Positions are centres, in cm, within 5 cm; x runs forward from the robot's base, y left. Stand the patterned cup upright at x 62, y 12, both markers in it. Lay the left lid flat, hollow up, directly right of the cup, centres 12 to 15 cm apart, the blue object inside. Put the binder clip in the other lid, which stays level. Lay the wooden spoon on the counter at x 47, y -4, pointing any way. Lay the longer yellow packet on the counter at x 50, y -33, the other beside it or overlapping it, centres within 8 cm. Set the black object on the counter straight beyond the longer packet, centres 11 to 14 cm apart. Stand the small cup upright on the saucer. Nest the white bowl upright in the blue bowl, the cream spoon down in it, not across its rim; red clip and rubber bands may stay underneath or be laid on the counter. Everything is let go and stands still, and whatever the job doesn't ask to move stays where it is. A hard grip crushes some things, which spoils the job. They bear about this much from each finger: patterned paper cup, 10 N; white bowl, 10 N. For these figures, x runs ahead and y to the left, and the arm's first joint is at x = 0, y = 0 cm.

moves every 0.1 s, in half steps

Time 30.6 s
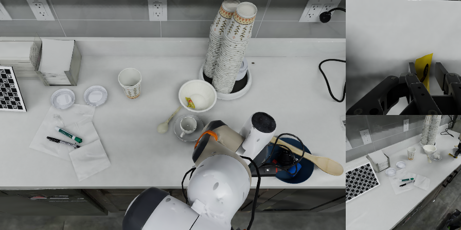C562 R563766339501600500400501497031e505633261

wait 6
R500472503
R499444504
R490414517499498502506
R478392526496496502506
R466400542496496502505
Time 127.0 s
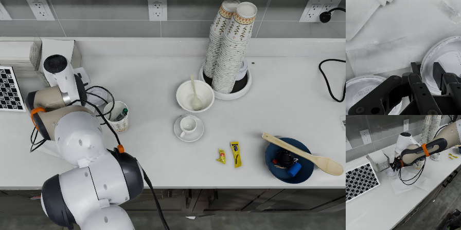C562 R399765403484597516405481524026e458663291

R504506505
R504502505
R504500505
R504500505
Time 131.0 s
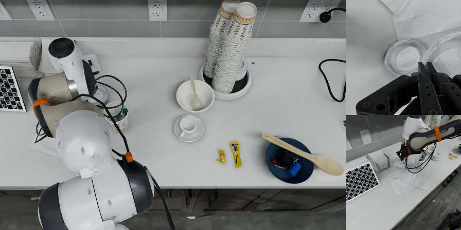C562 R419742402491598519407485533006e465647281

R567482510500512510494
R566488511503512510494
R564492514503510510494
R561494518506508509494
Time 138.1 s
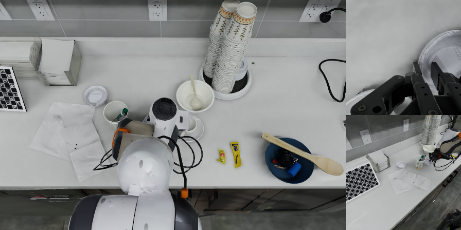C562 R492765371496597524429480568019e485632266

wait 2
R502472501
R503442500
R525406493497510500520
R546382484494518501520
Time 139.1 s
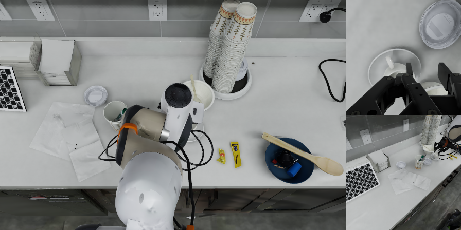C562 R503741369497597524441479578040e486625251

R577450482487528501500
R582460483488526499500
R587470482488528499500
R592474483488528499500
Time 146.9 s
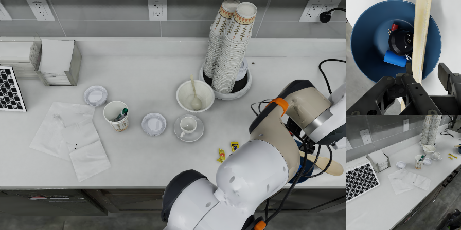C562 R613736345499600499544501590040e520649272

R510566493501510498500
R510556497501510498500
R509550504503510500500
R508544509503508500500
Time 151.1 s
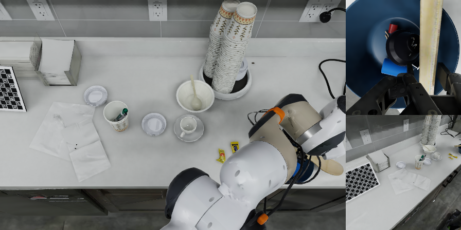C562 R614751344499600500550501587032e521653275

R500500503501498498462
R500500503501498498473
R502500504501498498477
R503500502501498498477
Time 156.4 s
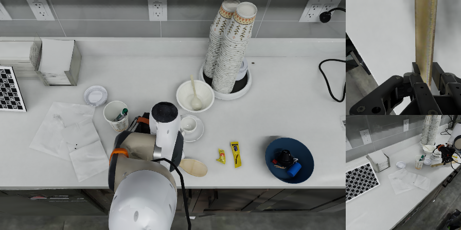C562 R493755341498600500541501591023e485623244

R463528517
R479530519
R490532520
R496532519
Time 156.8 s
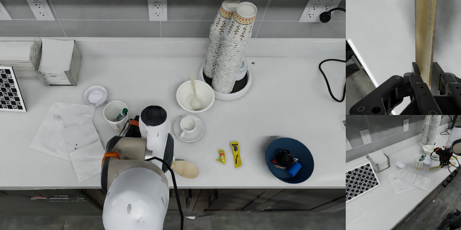C562 R488759341498600500541501591023e483623246

R500528520
R502526521
R506524522
R507522520
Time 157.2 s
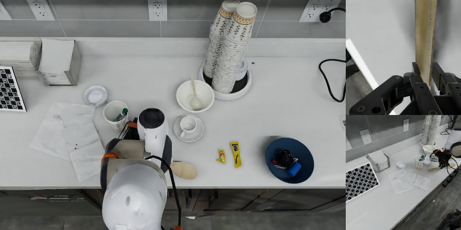C562 R487763341499600500541501591023e483624249

R507520520
R507518520
R507516520
R507516520
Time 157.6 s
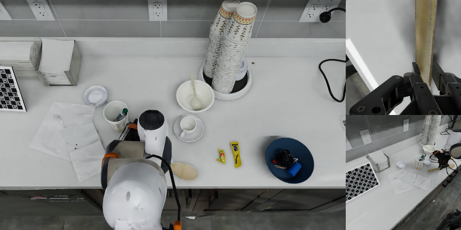C562 R487765341499600500541500591022e483625251

R507512520
R507510520
R506506522
R506504522
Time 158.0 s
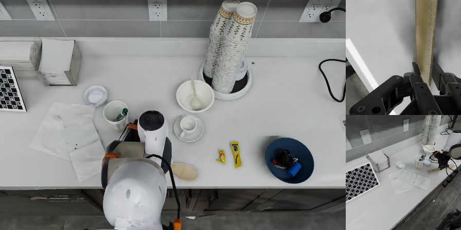C562 R487766341499600500541500591022e483625251

R506504522501504498514
R506504522501504498513
R506504519501502498513
R505502516500502500507
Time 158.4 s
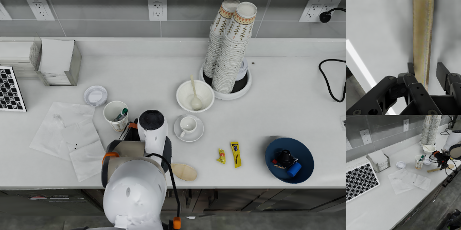C562 R487766342499600501542500591035e482625252

R506502512
R505502506
R504500501
R504500498
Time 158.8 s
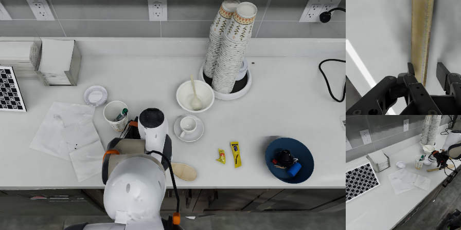C562 R487767344500600501542499591035e482626254

R502498497
R501498496
R501498496
R498498496
R498498496
R498498496
R498498496
R498498496
R498498496
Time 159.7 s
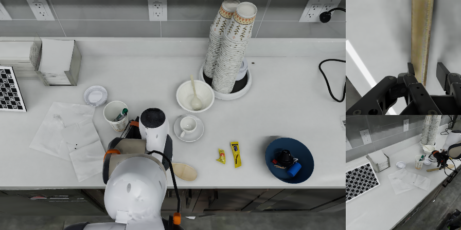C562 R488767344500600501543499590035e482626254

R498498496
R498498496
R498498496
R498496496
R500496497
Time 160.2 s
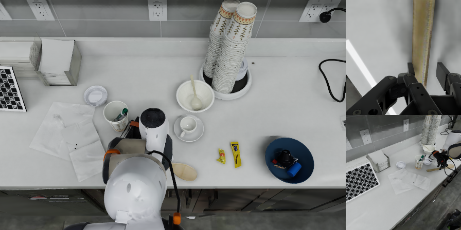C562 R488767343499600500542500591035e482626254

R500496497
hold
hold
hold
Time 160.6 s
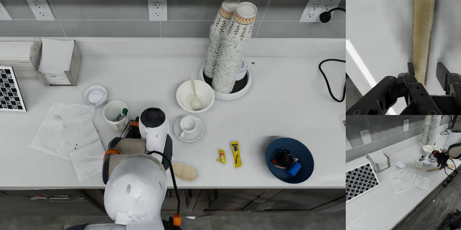C562 R488766343499600500542500591035e482626253

hold
hold
R501472498
R503444500
R524410501501502498535
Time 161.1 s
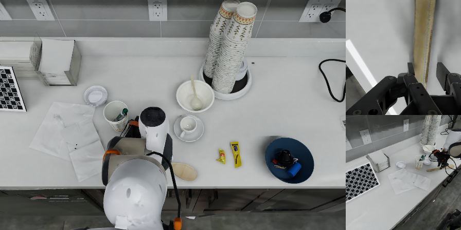C562 R487763343499600500542501591036e483625251

R546384501501504498535
R568388502500506497533
R580400502501506496523
R588428502501506496514
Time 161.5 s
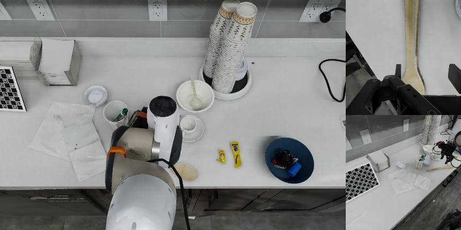C562 R495747342497600501545501589068e485622240

R589448503499504494500
R592468503499504494500
R595478505498504493500
R600486506498506493500
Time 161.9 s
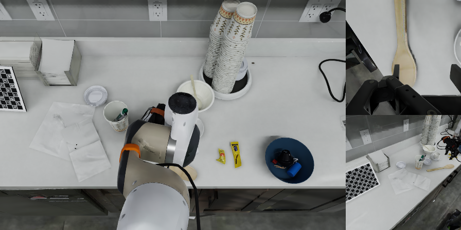C562 R507741341497600501548500588071e487621237

R601490507498506493500
R603494508498506493500
R605500510496504495500
R605506512496504495500
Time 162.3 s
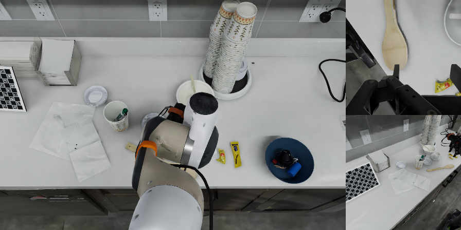C562 R520739340498600502551500586071e489621237

R605508512496506495500
R604510514496506495500
R603510516496506495500
R601510517497506498500
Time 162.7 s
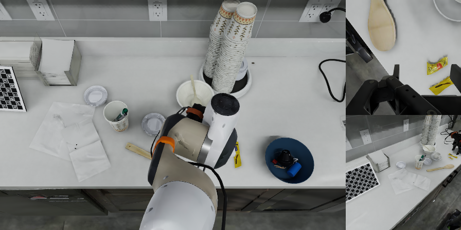C562 R533739340499600501553499585071e491622240

R601510517497506498500
R601510517497506498500
R603512516497506498500
R603512516497506498500
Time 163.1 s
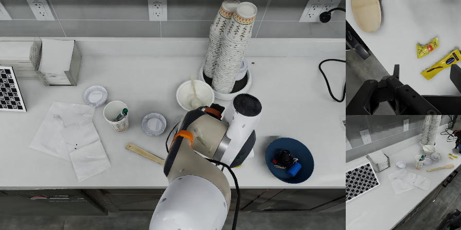C562 R546739339499600502556499583071e493623244

R604512517497506498500
R605512515495506496500
R605512515495506496500
R607512516495506496500
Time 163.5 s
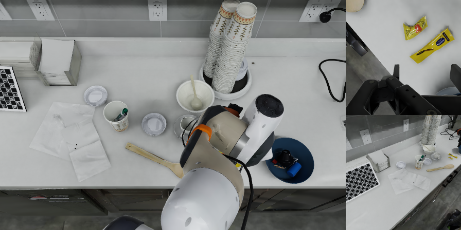C562 R559739339499600502558499581071e496625249

R607512516495508496500
R608512515495508496500
R608512515495506496500
R608512515495506496500
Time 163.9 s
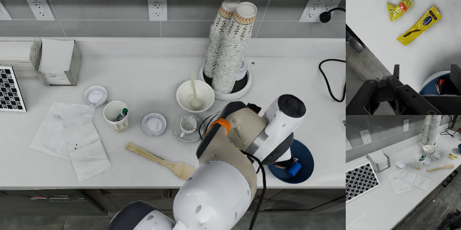C562 R573739339499600502561499579071e499628254

R608514515495506496500
R608514515495506496500
R608514515495506496500
R608516515495506496500
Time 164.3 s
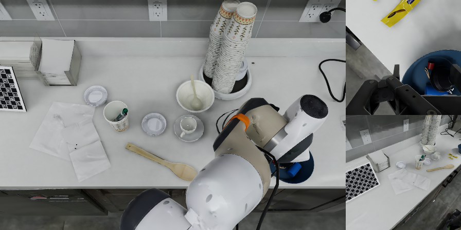C562 R586738338499600502564499577071e504632259

R601516514494504498500
R584516514494504498500
R574516514495502496500
R564516514495502496500
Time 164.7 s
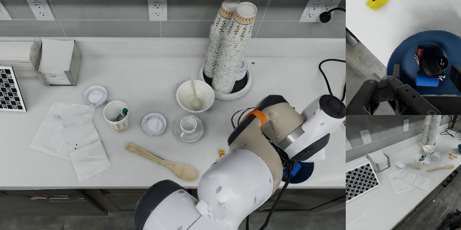C562 R596739338498600502565500576071e508636264

R557514514495502496500
R551514512495502496500
R546514511495502496500
R543514509
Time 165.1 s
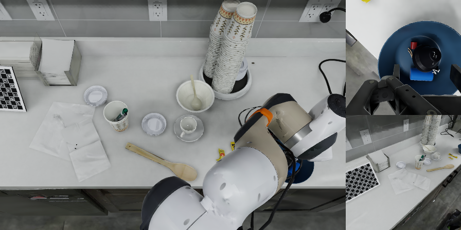C562 R601739339498600502566500575071e511639266

R540514510
R538516508
R538516508
R531516508
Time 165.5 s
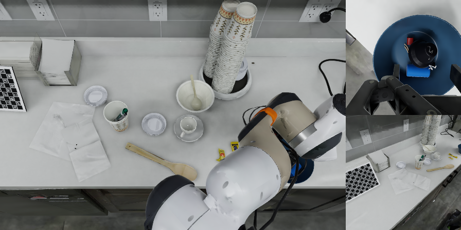C562 R604738339499600502566500575071e512640267

R526516509
R521516508
R518514509
R517514507
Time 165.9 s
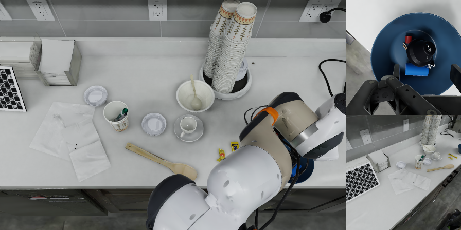C562 R605739339499600501566500575071e513641268

R517514507
R515514506
R512512504
R506506502
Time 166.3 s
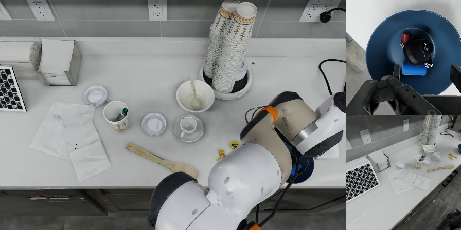C562 R607741340500600500566500575071e514643269

hold
R497496500
R496494499
R496496499
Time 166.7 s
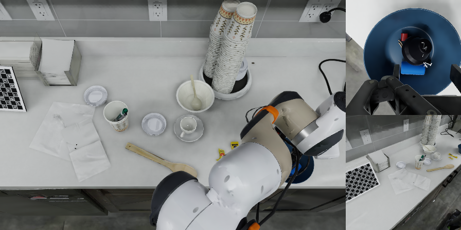C562 R607741340500600500566500575071e514644270

R496498499
R494498498
R494498498
R494498498
R494498498
R495498496
R497498498
R497498498
R497500498
R497500498
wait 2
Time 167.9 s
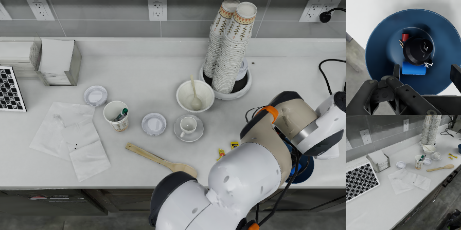C562 R607740340500600500566501575071e514643270

hold
hold
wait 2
R502526501500504500500
R499550502
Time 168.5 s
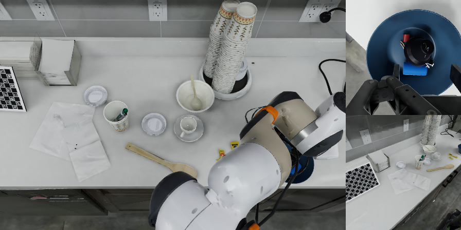C562 R606741339499600499567501575071e514643270

R500574503500506500500
R505586506501506498500
R510572510501506496500
R513568512501504496500
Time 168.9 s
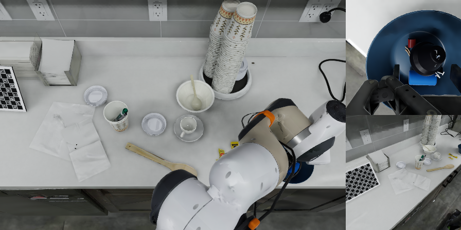C562 R604751338498600498569503572071e515645272

R513558512
R515554513
R515540513
R516538512
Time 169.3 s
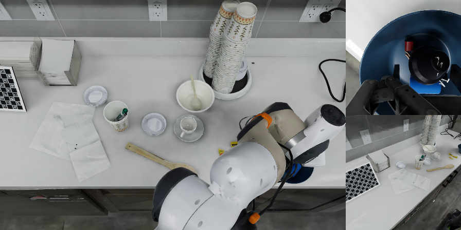C562 R604757339498600498570503572071e515647273

R515534511
R515534511
R515528511
R515528511
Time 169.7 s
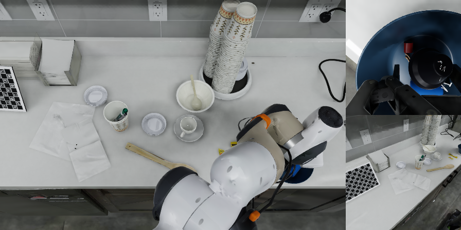C562 R604759339498600498570503572071e516648274

R515528511
R515528511
R515528511
R515528511
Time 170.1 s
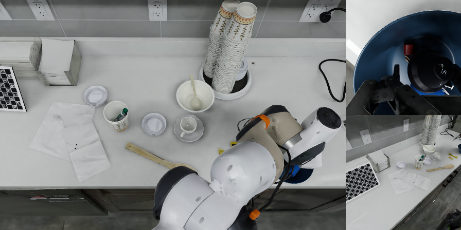C562 R604761339498600498570503571071e516649275

R516524509
R516520509505498496500
R516516509505498496500
R516514509
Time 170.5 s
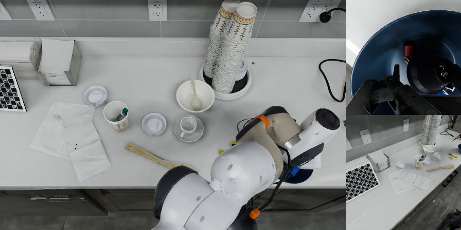C562 R604762339499600498570502571071e516649275

R513514509
R513512509
R512512507
R512510504
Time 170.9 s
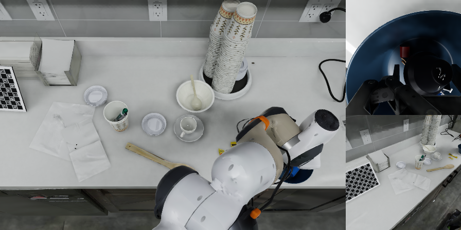C562 R605764340500600500570500571071e516650275

R509506502
R505502504
R504498505
R501496506
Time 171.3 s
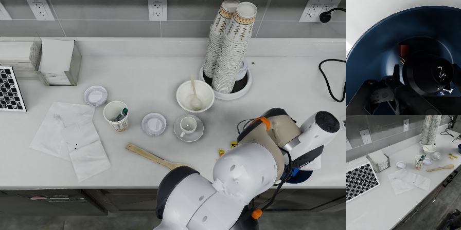C562 R606764340500600500569500572071e517650275

R502498504
hold
hold
hold
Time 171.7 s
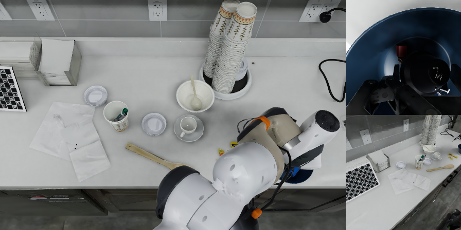C562 R606764340500600501569500572071e517651275

hold
hold
R498498499499500502460
R498498499499500502460
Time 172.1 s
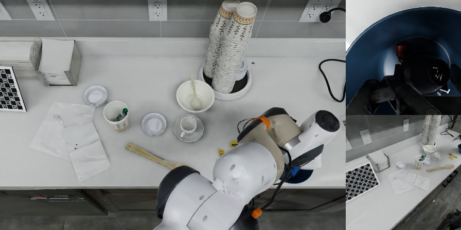C562 R607764340500600500569500572064e517651275

R498498499499500502460
R497498498499500502460
R497498498499500502460
R497498498499500502460
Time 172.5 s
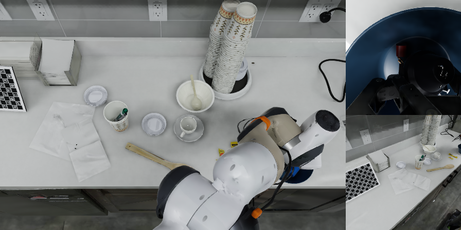C562 R606764340500600500569500572058e517651275

hold
hold
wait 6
R489474502
R476448505
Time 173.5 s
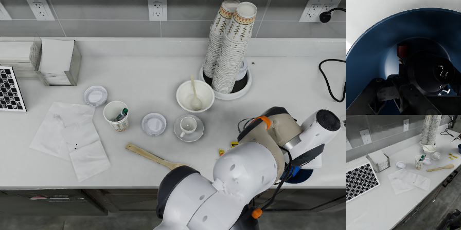C562 R606763340499600500569501572058e517650275

R466408510
R456374510
R457366508498486499490
R461374506497470498490
